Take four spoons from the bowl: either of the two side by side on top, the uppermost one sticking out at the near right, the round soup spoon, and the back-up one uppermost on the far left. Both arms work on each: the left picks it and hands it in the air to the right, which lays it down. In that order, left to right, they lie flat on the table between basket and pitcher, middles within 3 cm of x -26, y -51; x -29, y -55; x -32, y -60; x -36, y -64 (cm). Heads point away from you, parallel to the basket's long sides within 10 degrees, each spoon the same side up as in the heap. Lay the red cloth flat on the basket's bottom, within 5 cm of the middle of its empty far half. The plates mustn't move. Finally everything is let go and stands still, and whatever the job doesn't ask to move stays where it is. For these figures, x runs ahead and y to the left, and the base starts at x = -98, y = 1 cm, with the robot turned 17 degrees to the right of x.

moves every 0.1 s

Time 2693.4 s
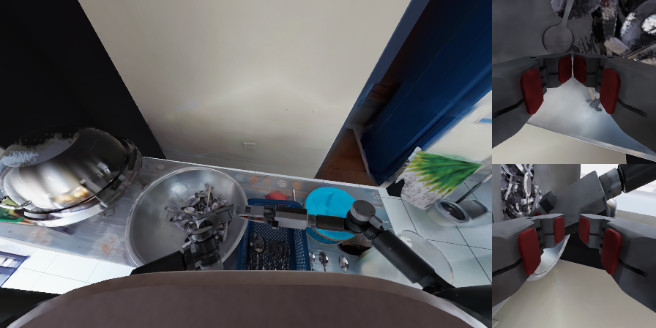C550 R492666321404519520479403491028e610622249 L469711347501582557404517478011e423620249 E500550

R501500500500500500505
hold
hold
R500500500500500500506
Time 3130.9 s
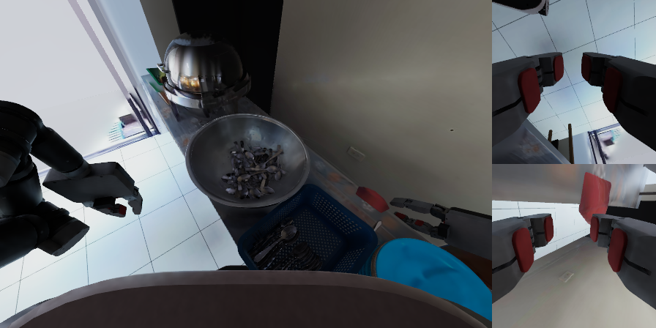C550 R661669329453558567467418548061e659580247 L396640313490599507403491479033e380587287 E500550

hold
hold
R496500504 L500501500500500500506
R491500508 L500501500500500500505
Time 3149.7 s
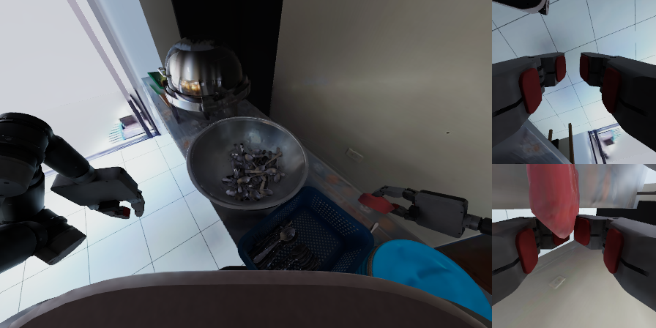C550 R648670347453558567466418547007e657591239 L398646312490599507403491478026e380590284 E500550

hold
L500499499500500500508
hold
hold
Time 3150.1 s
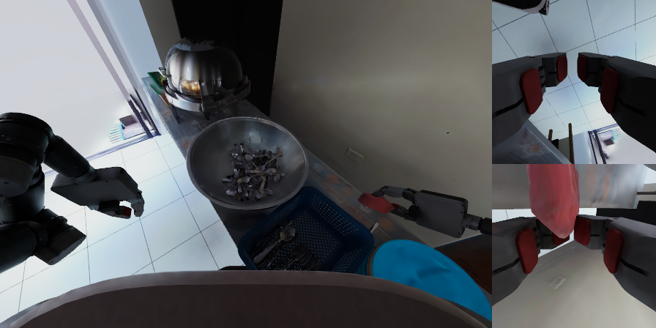C550 R648670347453558567466418547007e657591239 L398646312490599507403491478023e380590284 E500550

L500500500500500500508
hold
hold
L500499500500500500506
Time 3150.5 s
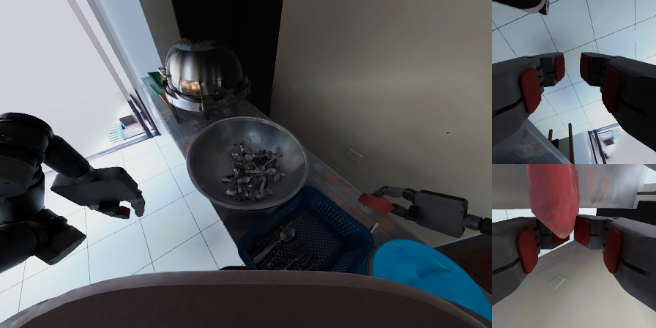C550 R648670347453558567466418547007e657591239 L398646312490599507403491478031e380590284 E500550

L500499500500500500505
hold
hold
L499499500500500500508
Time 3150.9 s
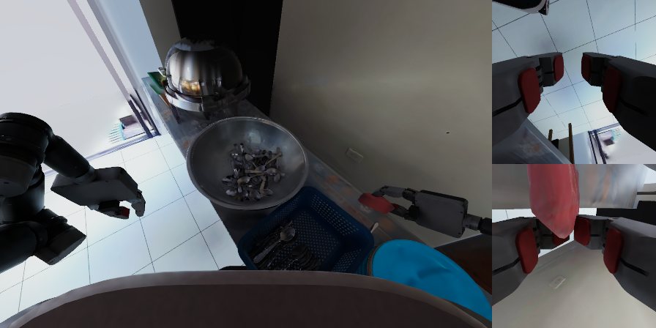C550 R648670347453558567466418547007e657591239 L398646312490599507403491478033e380590284 E500550

hold
hold
L500500500500500500506
hold
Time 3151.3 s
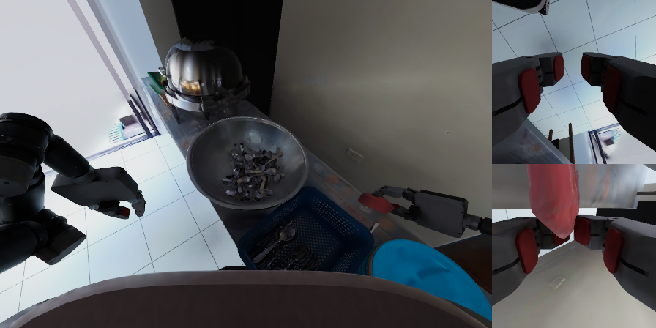C550 R648670347453558567466418547007e657591239 L398646312490599507403491478033e380590284 E500550

hold
L499499499500499500505
L500499499500500500507
hold
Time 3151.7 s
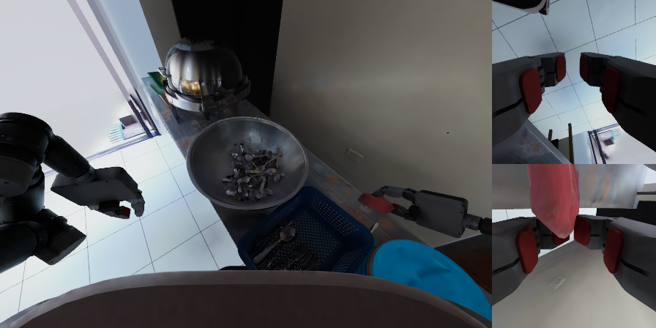C550 R648670347453558567466418547007e657591239 L398646312490599507403491478027e380590284 E500550

hold
L499500500500499500507
hold
hold
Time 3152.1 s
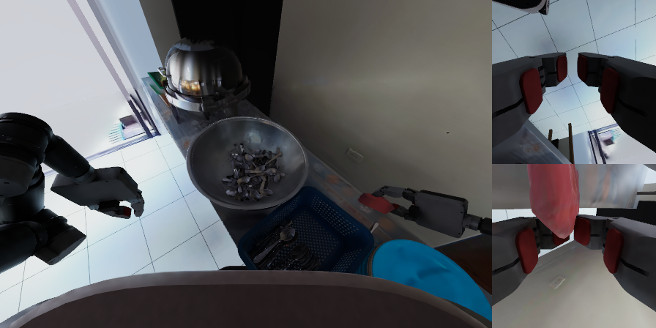C550 R648670347453558567466418547007e657591239 L398646312490599507403491478023e380590284 E500550

L500499500500500500507
hold
R500493500500499501500
R500487501 L500499500500500500507
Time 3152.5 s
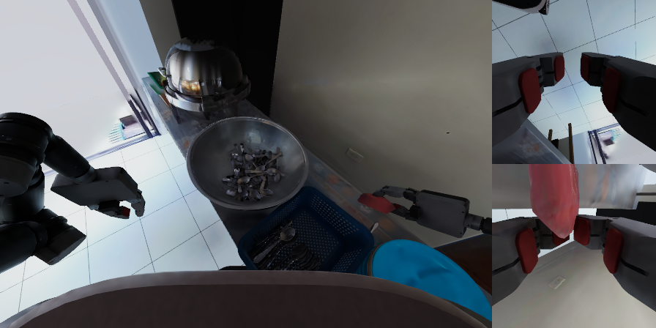C550 R648669347452557566467418547007e658590239 L398646312490599507403491478032e380590284 E500550

R501484501 L500499500500500500506
R499483500 L500500500
R496482498499499499500
R494481497 L500499499500500500507
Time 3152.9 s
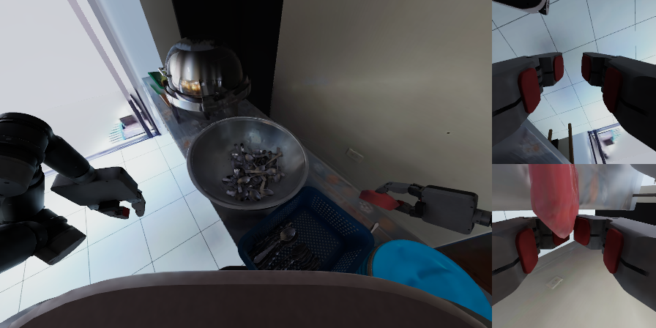C550 R647662347451558566467418547007e659588236 L398646312490599507403491478034e380590284 E500550

R492479496498500498500
R489477495498500498500
R487477494498499498500 L500500500500500500509
R488477494497499498500
